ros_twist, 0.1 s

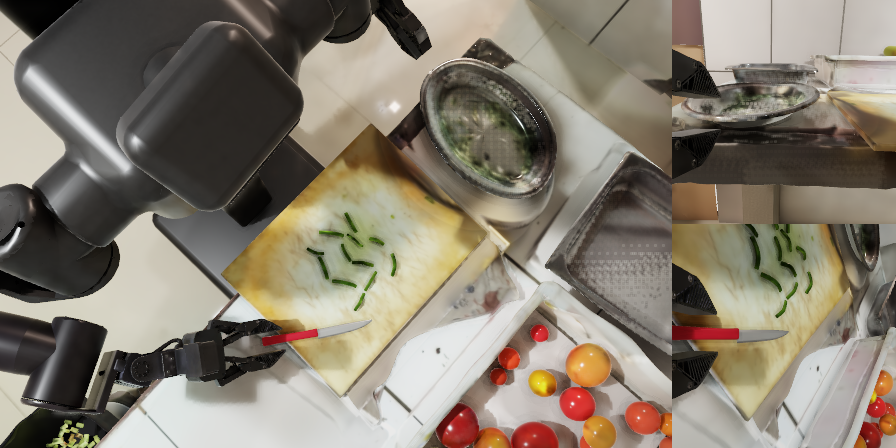R 242 -169 64, 47 64 -61, 80 -59 0, 34. L 46 432 48, 96 -7 -26, -27 -2 -96, 28. Camera 284 -56 1014, -12 12 -99, 72 69 0

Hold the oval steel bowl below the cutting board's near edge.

right_twist: {linear: {x: 0.006, y: 0.002, z: 0.010}, angular: {x: 0.00, y: 0.00, z: 0.00}}
right_gripper: {position: 0.033}
left_twist: {linear: {x: -0.006, y: -0.003, z: 0.008}, angular: {x: -0.01, y: 0.03, z: -0.04}}
left_gripper: {position: 0.028}
